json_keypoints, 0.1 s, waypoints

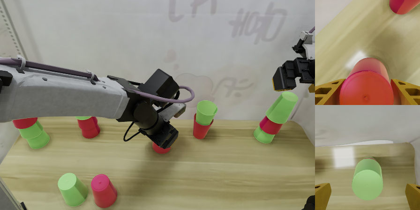R 295 -341 217, 40 -4 -91, -10 -99 0, 82. L 267 10 72, 32 -33 -89, -74 -67 -1, 46. Camera -84 56 544, 70 -6 -71, -6 -100 2
{"right": {"points": [246.7, -336.6, 327.0, 300.1, -290.4, 217.5, 289.9, -391.6, 217.0]}, "left": {"points": [228.6, 50.4, 178.4, 242.9, -12.0, 71.6, 291.6, 32.5, 72.6]}}

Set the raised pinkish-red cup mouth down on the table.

{"right": {"points": [245.2, -336.5, 323.6, 299.2, -290.4, 214.3, 288.0, -391.5, 213.5]}, "left": {"points": [228.2, 51.6, 177.1, 246.4, -9.3, 71.3, 288.6, 30.2, 71.6]}}
